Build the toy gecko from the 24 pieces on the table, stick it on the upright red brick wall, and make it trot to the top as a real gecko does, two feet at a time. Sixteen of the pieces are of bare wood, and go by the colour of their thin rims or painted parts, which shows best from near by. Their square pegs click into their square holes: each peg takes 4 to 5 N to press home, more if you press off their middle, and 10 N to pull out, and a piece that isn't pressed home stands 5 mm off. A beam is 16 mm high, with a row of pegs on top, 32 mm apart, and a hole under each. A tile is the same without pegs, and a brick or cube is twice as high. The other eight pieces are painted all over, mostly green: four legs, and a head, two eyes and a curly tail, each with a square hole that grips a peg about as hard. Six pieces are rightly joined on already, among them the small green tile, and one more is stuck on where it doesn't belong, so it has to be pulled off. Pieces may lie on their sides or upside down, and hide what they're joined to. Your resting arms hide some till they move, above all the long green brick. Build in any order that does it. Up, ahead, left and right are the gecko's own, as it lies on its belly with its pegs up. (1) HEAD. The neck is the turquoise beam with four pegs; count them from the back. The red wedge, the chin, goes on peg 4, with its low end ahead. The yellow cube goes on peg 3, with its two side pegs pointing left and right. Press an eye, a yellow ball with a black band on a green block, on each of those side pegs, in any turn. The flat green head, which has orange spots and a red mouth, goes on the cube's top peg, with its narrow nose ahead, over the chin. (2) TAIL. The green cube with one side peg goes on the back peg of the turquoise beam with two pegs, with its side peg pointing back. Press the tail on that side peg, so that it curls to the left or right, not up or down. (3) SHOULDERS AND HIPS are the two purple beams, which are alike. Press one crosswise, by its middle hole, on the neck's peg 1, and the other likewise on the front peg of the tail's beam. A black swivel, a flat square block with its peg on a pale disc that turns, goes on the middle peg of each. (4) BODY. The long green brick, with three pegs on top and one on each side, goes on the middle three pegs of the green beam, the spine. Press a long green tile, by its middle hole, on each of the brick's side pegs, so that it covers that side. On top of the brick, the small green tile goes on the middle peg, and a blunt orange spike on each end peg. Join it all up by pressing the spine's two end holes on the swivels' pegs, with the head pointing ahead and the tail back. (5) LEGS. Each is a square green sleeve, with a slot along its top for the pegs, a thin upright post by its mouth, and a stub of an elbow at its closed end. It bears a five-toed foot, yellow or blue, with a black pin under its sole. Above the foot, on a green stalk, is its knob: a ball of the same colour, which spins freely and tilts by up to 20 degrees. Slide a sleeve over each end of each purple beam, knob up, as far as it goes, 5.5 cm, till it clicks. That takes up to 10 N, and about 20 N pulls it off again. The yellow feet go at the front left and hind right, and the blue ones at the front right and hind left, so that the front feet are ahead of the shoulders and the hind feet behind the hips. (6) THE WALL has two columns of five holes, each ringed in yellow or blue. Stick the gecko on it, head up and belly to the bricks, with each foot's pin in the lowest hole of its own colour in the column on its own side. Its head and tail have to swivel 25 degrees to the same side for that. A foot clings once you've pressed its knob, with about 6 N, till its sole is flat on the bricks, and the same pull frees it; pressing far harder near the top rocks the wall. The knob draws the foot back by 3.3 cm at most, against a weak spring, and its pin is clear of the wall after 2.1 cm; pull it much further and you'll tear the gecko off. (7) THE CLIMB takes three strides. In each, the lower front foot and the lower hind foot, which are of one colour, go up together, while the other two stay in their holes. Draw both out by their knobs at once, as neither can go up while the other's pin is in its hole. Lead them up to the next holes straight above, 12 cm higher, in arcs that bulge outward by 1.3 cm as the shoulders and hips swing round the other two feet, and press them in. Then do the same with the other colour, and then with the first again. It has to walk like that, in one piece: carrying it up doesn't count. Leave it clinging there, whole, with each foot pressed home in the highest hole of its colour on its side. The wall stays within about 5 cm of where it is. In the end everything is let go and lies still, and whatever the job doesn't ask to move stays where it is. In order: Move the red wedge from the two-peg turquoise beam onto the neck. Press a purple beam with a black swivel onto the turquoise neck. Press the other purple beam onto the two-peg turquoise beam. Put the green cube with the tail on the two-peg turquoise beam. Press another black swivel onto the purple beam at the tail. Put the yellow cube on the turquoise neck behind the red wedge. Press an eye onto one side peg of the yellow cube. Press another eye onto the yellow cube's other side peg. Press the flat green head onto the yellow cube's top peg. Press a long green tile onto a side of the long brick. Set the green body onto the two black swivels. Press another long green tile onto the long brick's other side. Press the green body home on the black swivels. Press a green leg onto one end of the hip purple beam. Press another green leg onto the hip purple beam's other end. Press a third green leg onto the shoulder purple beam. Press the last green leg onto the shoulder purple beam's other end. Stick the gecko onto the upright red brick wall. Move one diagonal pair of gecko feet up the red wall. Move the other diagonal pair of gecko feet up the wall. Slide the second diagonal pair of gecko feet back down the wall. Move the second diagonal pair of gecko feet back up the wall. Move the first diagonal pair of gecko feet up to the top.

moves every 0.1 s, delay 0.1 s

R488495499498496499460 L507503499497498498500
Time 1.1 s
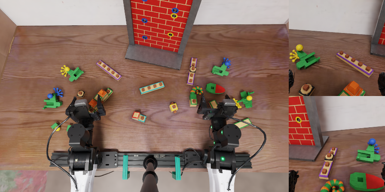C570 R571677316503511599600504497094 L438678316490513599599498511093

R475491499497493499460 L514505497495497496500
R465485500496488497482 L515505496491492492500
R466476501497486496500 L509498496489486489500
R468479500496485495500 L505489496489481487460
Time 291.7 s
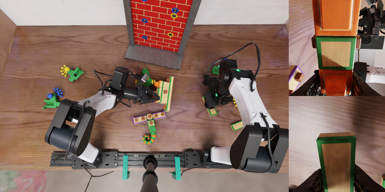C570 R570695311494600494597507524031 L514688315596526487524404486031

R465463512506515503490 L507514484485501497490
R464464511506515503490 L507514485486501498490
R463464511506515503490 L507515485486501498490
R461466510505516504490 L508516486487501499490
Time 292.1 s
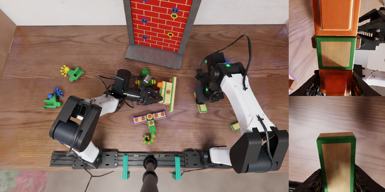C570 R558687312491599495599509514031 L518688315597519487518402490031

R461468510504517504490 L508517486487501500490
R461471509503517504490 L508518487488501501490
R460478510502517505490 L505517489490500502490
R462483510502517505490 L501516491492500502490
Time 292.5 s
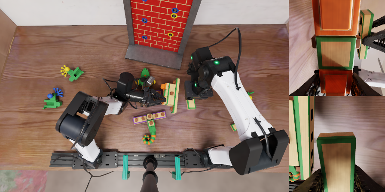C570 R545679314487599498599513503031 L521689313598515485515401495031

R466486509501516504490 L498514493494500502490
R478487508502513503490 L498514493495500502490
R485494510503511503490 L497513493496500502490
R489499511503509502490 L497513493497500502490
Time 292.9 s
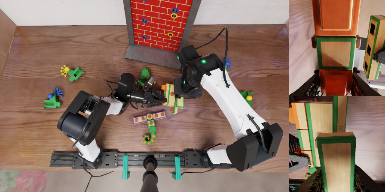C570 R535678315484599499598516489031 L522690313598515485515401498031

R489503509502506502490 L497513493497500502490
R491505506501505501490 L497513493497500502490
R495503503501504501490 L497513493497500502490
R497504501 L497513493497500502490
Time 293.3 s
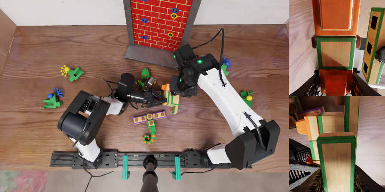C570 R531680318482598502597518485031 L522690313598515485515401498031

R498506501 L497513493497500502490
R498507502 L498511494
R499508501 L499506496
R499507501 L500502498
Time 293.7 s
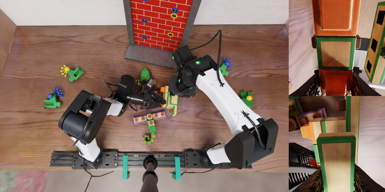C570 R531682318481598502597519484031 L521693311597516485517401502031

R499504500
hold
hold
hold
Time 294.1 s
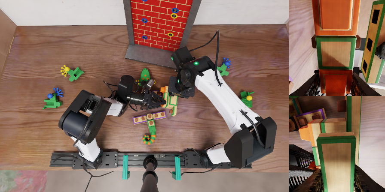C570 R530683318482598501597518484031 L521693311597516485517401502031

hold
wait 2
R499503502500499500490
R496506504499497501490
R497506503499497501490
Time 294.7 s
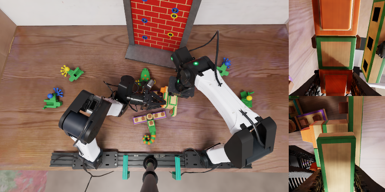C570 R530683319481598502597519483031 L521693311597516485517401501031

R498506502
R499504501499498500490
R499505500498498500490
R499506500497498499490
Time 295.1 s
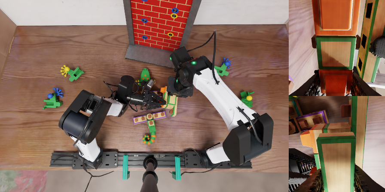C570 R529686320481598500597518483031 L521693311597516485517401501031

R500506499497498499490
R500506500498498499490
R500505500498498499490
R500505500
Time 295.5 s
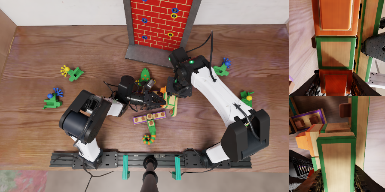C570 R529688320482598497597517483031 L521693311597517485517401501031

R500504500
R501502500
R501502500
R501502500
R501502500
R501502500
R501502500
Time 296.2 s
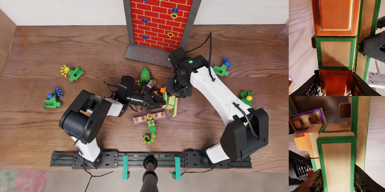C570 R529688319482598497597517483031 L521693311597517485517401501031

R501502500
R501502500
hold
hold
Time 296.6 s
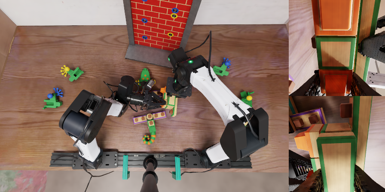C570 R529688319482598496597517485031 L521693311597517485517402501031

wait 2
R500502500
R499503499502500501490
R499506498500500500490 L502489501505502496490
R500507496 L504480501510504493490
R500507494498500499490 L505471500515506490490
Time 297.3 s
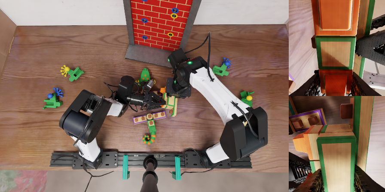C570 R529690320482598497597518485031 L521694311598517486517402502031

R501511492496500498490 L506462500520508488490
R501511492496500498490 L506463499519508489490
R501513492495500498490 L505464499518508489490
R500510493496500498490 L504471499514507492490
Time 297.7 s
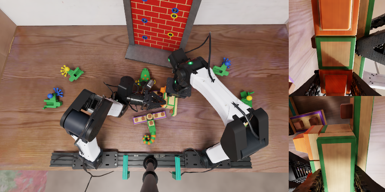C570 R529690320482598498597518485031 L521694312598516486516401501031

R500508494497501499490 L504477499511506494490
R500507495497501499490 L503481499509505495490
R500505495 L503480500509505495490
R500504496 L503483500507504496490
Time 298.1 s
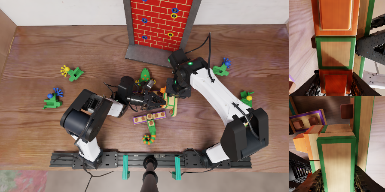C570 R529690320481598498597518485031 L521694311598516486516401501031

R500502497499501499490 L503486500506503497490
R500500498 L502488501505502497490
R500499499 L502490501504502498490
R500497500501501500490 L501493501502501499490
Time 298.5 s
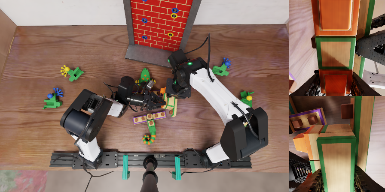C570 R528691319481598497597518485031 L521694311598516485517401502031

R500496500 L501495501501501500490
R500496500 L501494501
R500495501 L501494502
R500495502 L501494503
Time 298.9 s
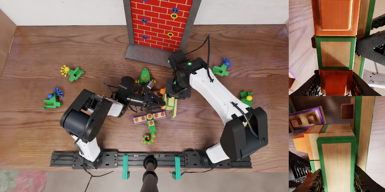C570 R528691319481598496597518485031 L521695310597517484518402503031

R500495502 L502493503
R500495502 L502493503
R500495502 L502494503
R500495502 L502493503
R500495502 L502493503
R500495502 L502493503
R500495502 L502493503
R500495502 L502493503
R500495502 L502493503
R500495502 L501493503
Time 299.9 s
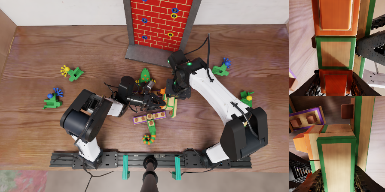C570 R528691319482598496597518485031 L521695310597517484518402503031

R500496502 L501494503
R499497502 L501495502
R499498501 L501496502
R499498501 L501496502
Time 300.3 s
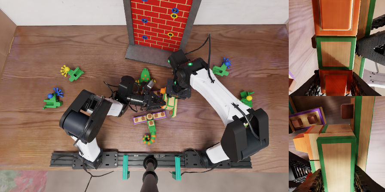C570 R529690319482598497597518485031 L521694311597517484517402502031

R499498501 L501497502
R499499501 L501497502
L501497502
L501497502
L501497502
L501497502
L501497502
L501497502
L501497501
L501498501
L500498501
L500498501
L500498501
L500498501
L500498501
L500498501
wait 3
R499500500499500500514
R500500500499500500514
R500501500500500500509
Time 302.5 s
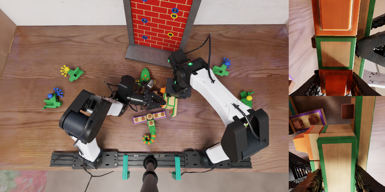C570 R528689320482598498597518485043 L521693311597516484517401501031

R501502499 L500502499
R501502499 L500503499
R501502499 L500503499
R501502499 L500503499
R501502499 L500503499
R502493499 L500503499
R504484499 L500503499
R505476500 L500503499
R505471503 L500504499
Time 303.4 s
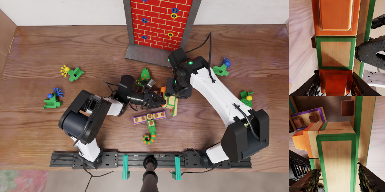C570 R529686319483598497597517485043 L521692311597516484516401500031

R506469504 L500504499
R507469504 L500504499
R521482500501502501511 L499504499
R533495495501505500511 L499504499
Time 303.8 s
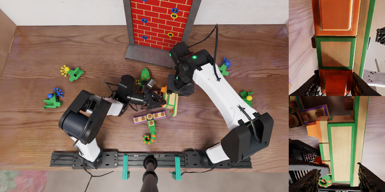C570 R530678319482598498597517485049 L521692311597516484516401500031

R532501491500505500505 L499504499
R536506484499506499500 L499504499
R539509483498508498500 L499504499
R544510483498511498500 L499504500
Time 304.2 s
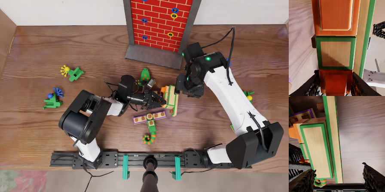C570 R539679317483598499596517478053 L521692311597516484516401500031

R544509484499511497500 L499504499
R545509483499511497500 L499504499
R545510483499511497500 L499504499
R546510483498512496500 L499501502503499500490
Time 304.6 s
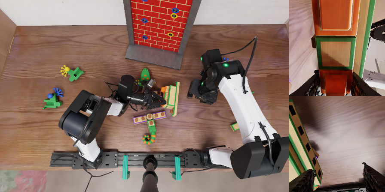C570 R554681312484599500591515462053 L521692311597516484516401500031

R545511482498511496500 L498498505507499500490
R545511481498511496500 L497495508510499500490
R545511481498511496500 L498492510515499499490
R545511481498511496500 L499489512521499497490
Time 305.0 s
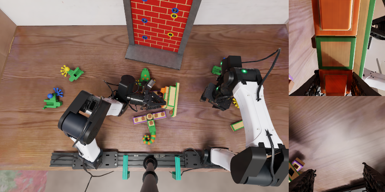C570 R567684309486599501585513450053 L521693311597517483517401498031

R544512480498511496500 L498491513522498497490
R543512480497511496500 L497493513522498498490
R543512479497511496500 L497494514522498498490
R542512479497511497500 L497493515523498498490
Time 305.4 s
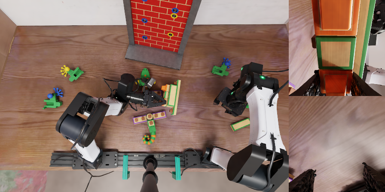C570 R581686305489599503577510437053 L521691312597517485514403480031

R541514478497512497500 L497493515523498498490
R541515478496512497500 L497493515523497498490
R538517478495512498500 L497493514523497499490
R537520478494514498500 L497494515524497499490
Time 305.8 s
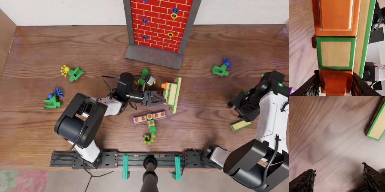C570 R597689300495600506564508424053 L521689314598518489512409460031

R537522477494515498500 L496493515525498499490
R531520478494513499500 L496495515522498499490
R527524478494515499500 L496494515525498499490
R526529479495518499500 L496493516527498499490
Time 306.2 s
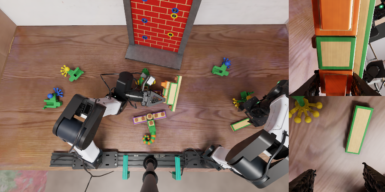C570 R609694297499600505551505414053 L520689316598519492511418443031

R517535481495515500500 L496493517530498500490
R507537483494511502500 L496493517531497500490
R499527486494506503500 L496493517532497500490
R497516487495505503500 L496494517532498500490
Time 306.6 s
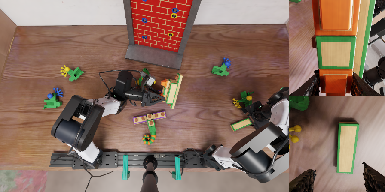C570 R614702295501600504543503410053 L520688318598520496510433426031

R498508488496504502500 L495495517532498501490
R499507489497504501500 L495494517532498501490
R499507489497503502500 L495493518533498501490
R498507489497503502500 L496493518533498502490
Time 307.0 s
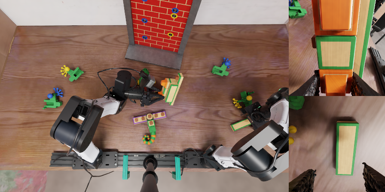C570 R614704295501600503542503409054 L519687320598521500510456411031

R498507489497503502500 L496494518533498502490
R498507489497503502500 L496493518533498502490
R498507489497503502500 L495494518532498503490
R498507489497503502500 L495494518532498503490
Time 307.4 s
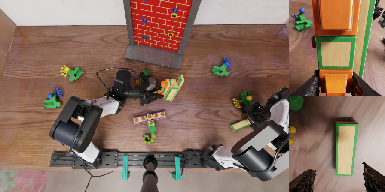C570 R614704295501600503541503409054 L519687323598521505509483402031

R497507489497503502500 L495493519532498503490
R497507490497503502500 L495494518532498504490
R498505492497502501500 L495494519532498504490
R499504493497502501500 L495494518532498504490
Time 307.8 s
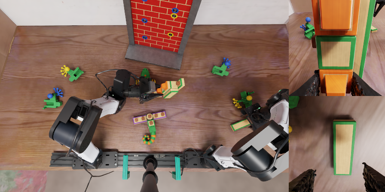C570 R614704294500600503541502409054 L519687325597522510507511401031

R499504493497502501500 L494494518532498505490
R499504494 L494495518531498505490
R499504494 L494495518531498505490
R499504494 L495495519531498506490
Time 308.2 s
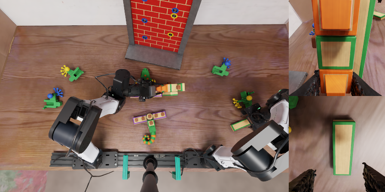C570 R614704294500600502540502408054 L518686328596523515505539408031

R499504494 L495496518531497506490
R499504494 L494497519531497507490
R499503494 L494498518530498507490
R498502495 L494500517529498508490
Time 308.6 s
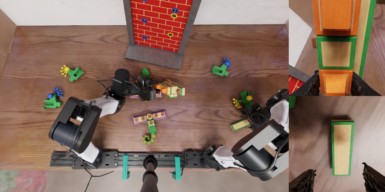C570 R614705293500600501540501408054 L518685330595522520501564423031

R498501497 L494500518529498508490
R498501497 L494500518529497508490
R498501497 L494501519529497508490
R498501498 L493503519528497509490
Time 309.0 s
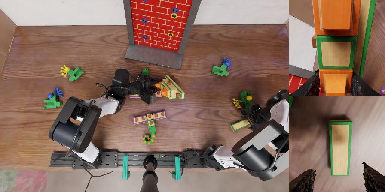C570 R614705293500600501539501408054 L517684333594522526495585448031

R498501498 L493507518527497510490
R498501498 L493508518526497510490
R498501497 L493510519526497510490
R498501497 L492513519525497511490
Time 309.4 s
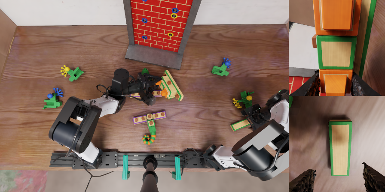C570 R614705293500600501539501408054 L517684336593520531487596474031

R499501498 L492515518521497510490
R499501498 L492514518518497509490
R499501498 L493513518516496508490
R499501498 L493511516510496506490
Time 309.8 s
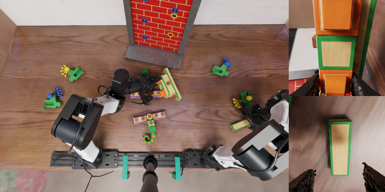C570 R614705293500600501539501408054 L516686338592521534480598493031

R499501498 L494509513505496504490
R499501498 L494508512502496503490
L495508511500496502490
L495508511499496502490
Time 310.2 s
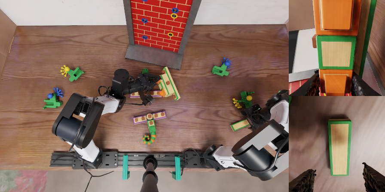C570 R614705293500600500539500408054 L516686339591521535477597501031

L495508510499496501490
L495508510498496501490
L495509510498496501490
L495509510498496501490
L495509510498496501490
L495509510498496501490
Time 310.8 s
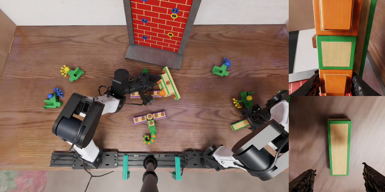C570 R614705293500600500539500408054 L516686339591521535477597501031

L495508510498496501490
L495506508498496501490
L496504506499497501490
L497504506499497501490
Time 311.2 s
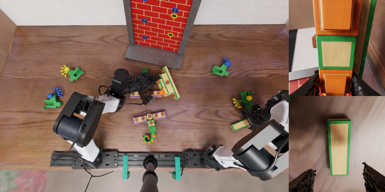C570 R614705293500600500539500408054 L515687340591521536477597501031

L497504506
L497504506
L497504505
L497504505
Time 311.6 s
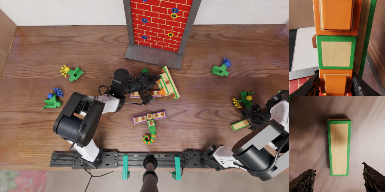C570 R614705293500600500539500408054 L515687340590522537477597501031

L497504505
L497504504
L497504504
L498504504
L498504504
L498504504
L498504504
L498504504
L498503503
L498503501
